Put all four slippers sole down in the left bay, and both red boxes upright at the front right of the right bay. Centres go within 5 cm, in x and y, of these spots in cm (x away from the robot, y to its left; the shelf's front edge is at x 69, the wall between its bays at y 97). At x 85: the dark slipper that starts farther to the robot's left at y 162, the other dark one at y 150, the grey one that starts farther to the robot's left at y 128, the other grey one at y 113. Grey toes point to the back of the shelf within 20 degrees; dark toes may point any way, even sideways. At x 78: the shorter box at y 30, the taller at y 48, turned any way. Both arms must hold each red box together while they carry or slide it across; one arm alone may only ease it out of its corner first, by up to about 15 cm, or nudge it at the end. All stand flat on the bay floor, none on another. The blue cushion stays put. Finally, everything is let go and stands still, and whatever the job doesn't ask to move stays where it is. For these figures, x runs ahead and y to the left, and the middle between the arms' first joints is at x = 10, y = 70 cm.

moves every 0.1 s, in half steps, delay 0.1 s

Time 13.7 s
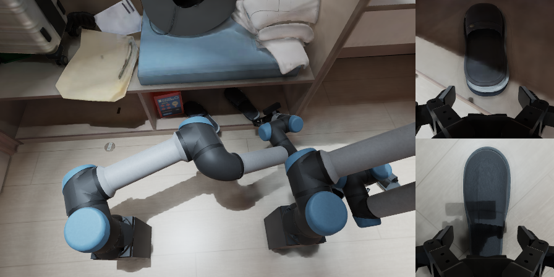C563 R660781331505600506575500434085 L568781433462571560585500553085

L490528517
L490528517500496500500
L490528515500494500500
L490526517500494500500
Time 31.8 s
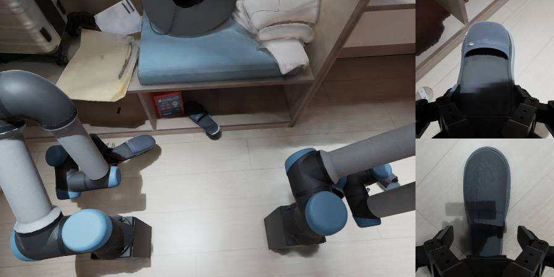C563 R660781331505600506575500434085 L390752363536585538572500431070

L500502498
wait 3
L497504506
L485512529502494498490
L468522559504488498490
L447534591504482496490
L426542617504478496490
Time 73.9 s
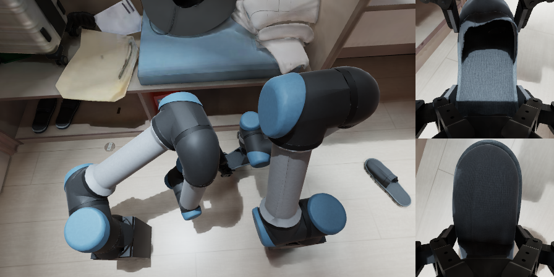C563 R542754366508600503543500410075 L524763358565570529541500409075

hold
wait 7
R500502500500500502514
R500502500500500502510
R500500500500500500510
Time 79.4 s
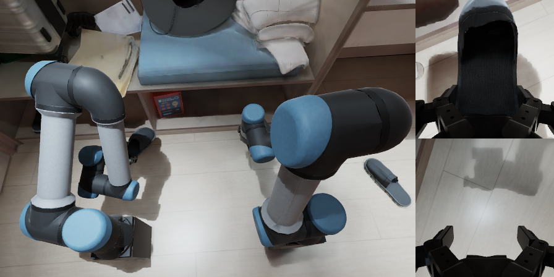C563 R542742366507600503543500410085 L397763366514591539595500467075

L490496497
hold
hold
hold
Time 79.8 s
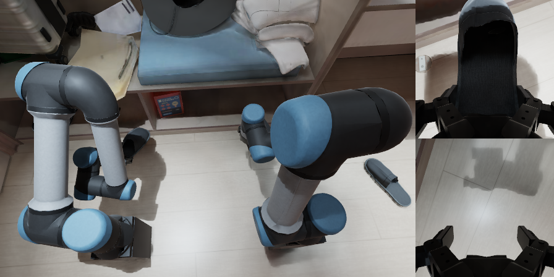C563 R542742366507600503543500410085 L396762366514591540595500468075

hold
L499504510
L493514533502496500490
L483528569508490499490
L468540603513486495490
L451550630517482496490
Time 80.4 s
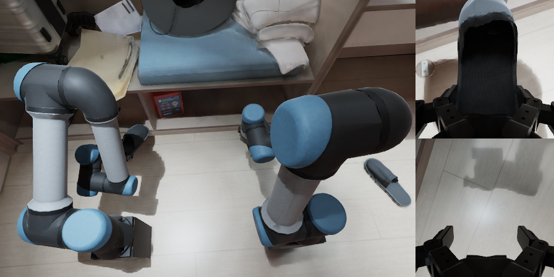C563 R542742366507600503543500410085 L393767376512589544596500473075

L433554650517480496490
L416556660519478496490
L395552666520476496490
L380544659522476496490
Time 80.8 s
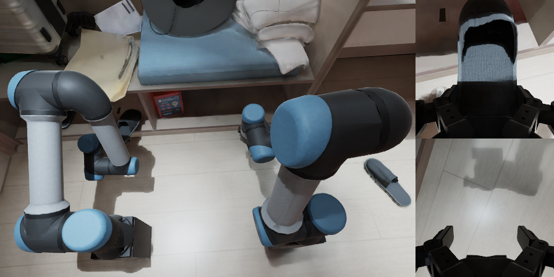C563 R542742366507600503543500410085 L378776405508583556599500486075

L369536648520476498490
L365528629518480498490
L370522610516482500490
L385516587516484500490
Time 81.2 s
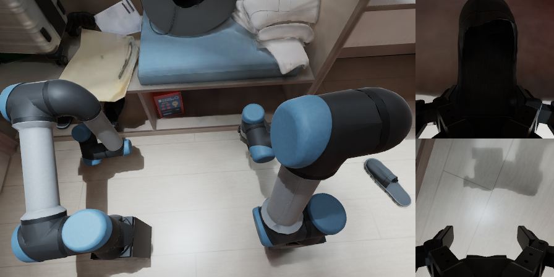C563 R542742366507600503543500410085 L354781430501575567600500500075

L409510563512486501490
L442506536506492501490
L475504514
L494504501
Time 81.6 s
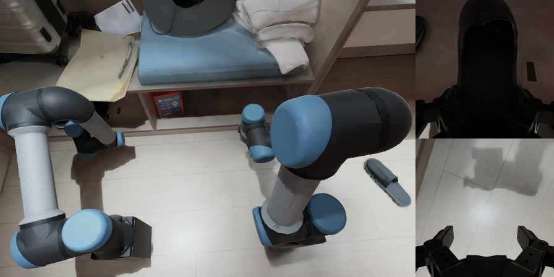C563 R542742366507600503543500410085 L342781439496571570600500506075

L500504500
L500504500
L500504500
L500504498
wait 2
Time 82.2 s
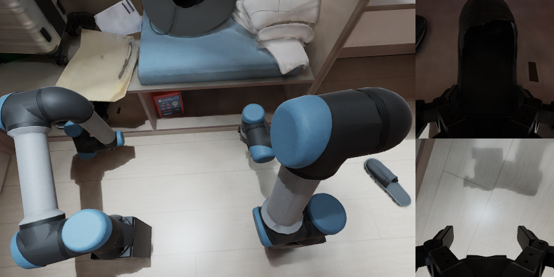C563 R542742366507600503543500410085 L342782439496571570600500506075

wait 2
L500512504
L499524508
L499532510
L499530510
L501520508
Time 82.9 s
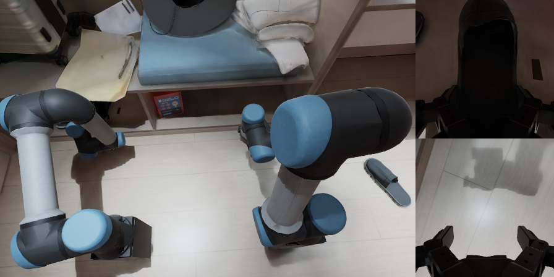C563 R542742366507600503543500410085 L342787440496571570600500506075

L501510506502500500514
L502502502500500500510
L500500502500500500510
L500498502500500500507
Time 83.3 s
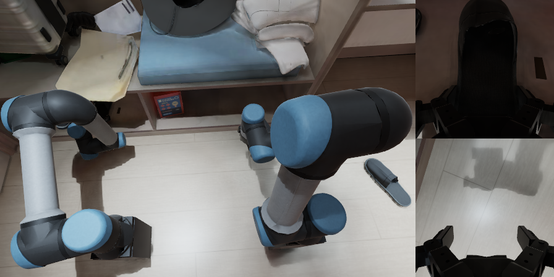C563 R542742366507600503543500410085 L342789440496571570600500506085

L502496502
hold
hold
hold
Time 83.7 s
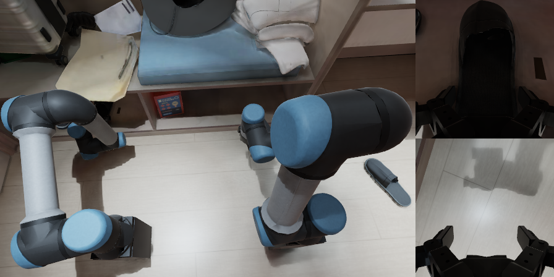C563 R542742366507600503543500410085 L342788440496571570600500506085

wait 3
L500488496
L501478490
L499470486
L499468486
L499466486
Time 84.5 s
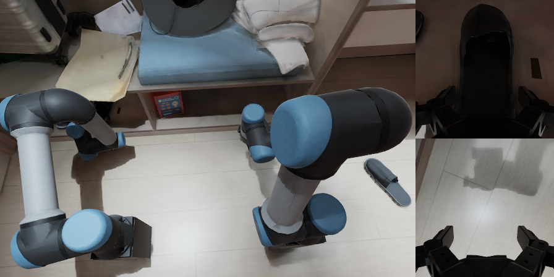C563 R542742366507600503543500410085 L342784438496571570600500506085

L499466486
L499468486
L499468486
L499478492
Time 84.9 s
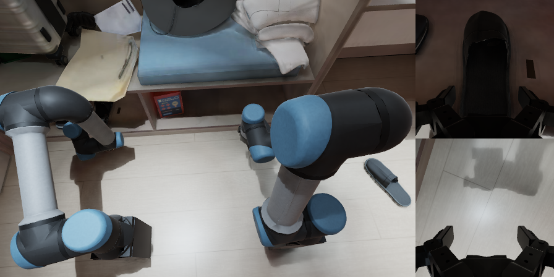C563 R542742366507600503543500410085 L342779435496571570600500506085

L498488498
L498496502
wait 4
R506500503
R523504508498500500500
R551510517494500501500
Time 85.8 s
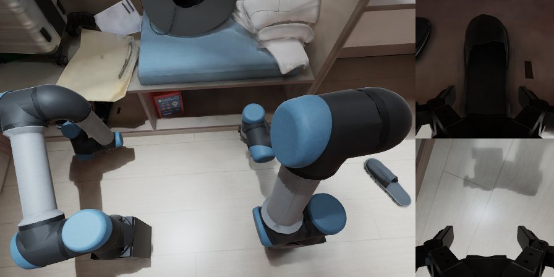C563 R543742366507600503543500410085 L342778435496571570600500506085

R578518524490500501500
R602524526485500505500
R620530522485500507500
R637532516483500510500
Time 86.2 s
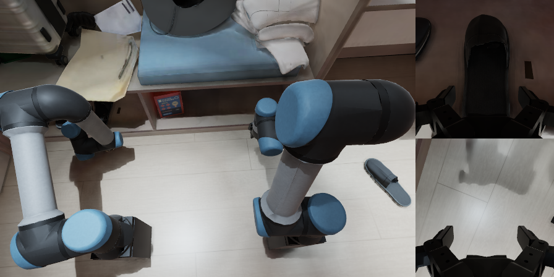C563 R560746371505600496543494410085 L342778435496571570600500506085

R646534505485500513500
R651534495484500517500
R653534481488500519500
R648532470492502521500
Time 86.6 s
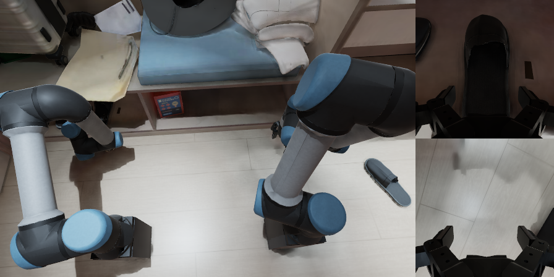C563 R588752371496599487544490411085 L342778435496571571600500506085

R639532460496502524500
R625530452498502524500
R612526449500502522500
R594522449502502518500
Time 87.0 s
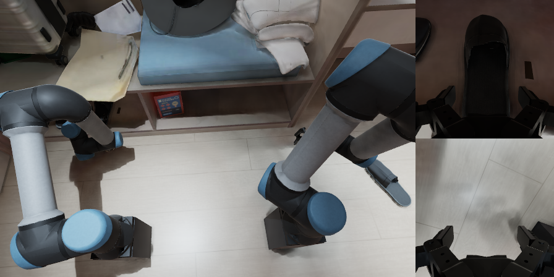C563 R612757363482597485543494410085 L342778435496571571600500506085

R575518455503502514500
R552516465503502512500
R530510477503502508500
R511506489
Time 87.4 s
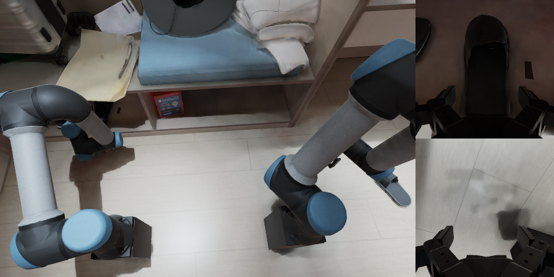C563 R623759356474596488542500409085 L342778435496571571600500506085

R502502496
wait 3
R502502500
R510504503500496500500
R521506506504490500500
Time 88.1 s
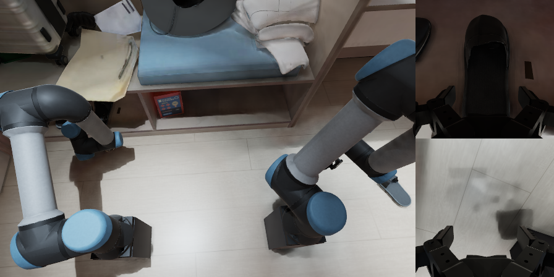C563 R624759356474596488543500410085 L342778435496571571600500506085

R535508512506484501500
R547508515508480501500
R559510516510478501500
R569512517512474499500
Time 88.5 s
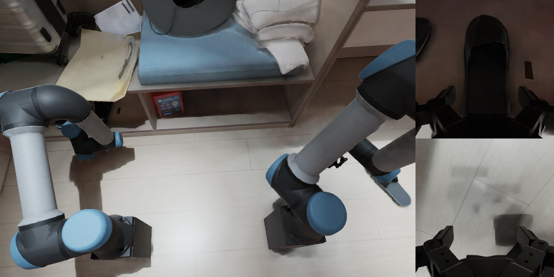C563 R632761359475596490553505415085 L342778435496571571600500506085

R579516518514470499500
R587516519514466499500
R595518515514462499500
R601520512514460497500
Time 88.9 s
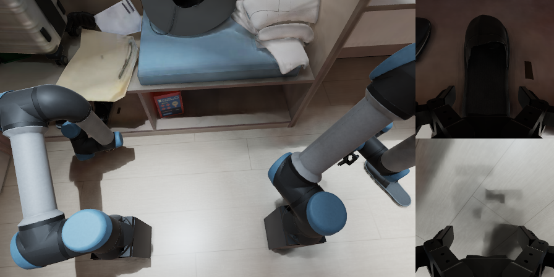C563 R647763362477597494569512429085 L342778435496571571600500506085

R608522509516458498500
R612524505516458498500
R616524502517456496500
R617526498515454493500
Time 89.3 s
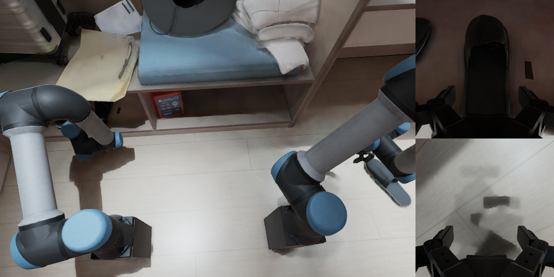C563 R668767364481598498586516452085 L342778435496571571600500506085

R619526492515452493500
R620528488513452493500
R618528482513454493500
R615530477513454493500
